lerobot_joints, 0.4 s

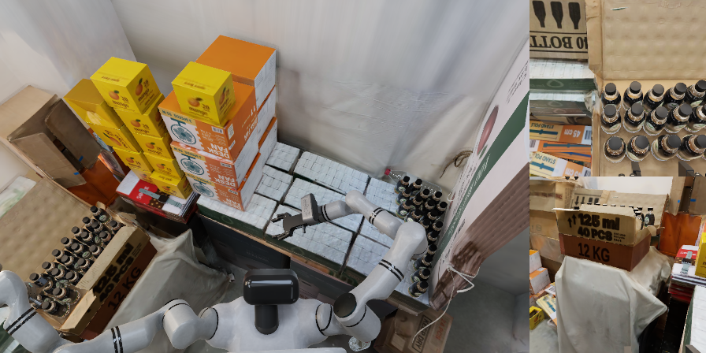R joints 63 49 -152 -84 -13 -52 89, 337 -41 194, 0 83 -56, 100 0 0, 60. L joints 50 -28 33 57 81 95 -192, 106 688 310, 24 34 -91, 86 -50 4, 45. Camera -141 -12 1303, 54 1 -84, -3 -100 -2
{"right_j1.pos": 63.0, "right_j2.pos": 49.3, "right_j3.pos": -152.4, "right_j4.pos": -84.4, "right_j5.pos": -12.6, "right_j6.pos": -52.3, "right_j7.pos": 88.9, "right_grip.pos": 94, "left_j1.pos": 50.3, "left_j2.pos": -28.1, "left_j3.pos": 32.6, "left_j4.pos": 57.3, "left_j5.pos": 81.1, "left_j6.pos": 95.4, "left_j7.pos": -192.0, "left_grip.pos": 71}

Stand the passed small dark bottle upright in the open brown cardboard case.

{"right_j1.pos": 63.0, "right_j2.pos": 49.3, "right_j3.pos": -152.4, "right_j4.pos": -84.4, "right_j5.pos": -12.6, "right_j6.pos": -52.3, "right_j7.pos": 88.9, "right_grip.pos": 94, "left_j1.pos": 57.2, "left_j2.pos": -23.9, "left_j3.pos": 19.7, "left_j4.pos": 56.2, "left_j5.pos": 81.1, "left_j6.pos": 103.5, "left_j7.pos": -194.0, "left_grip.pos": 71}
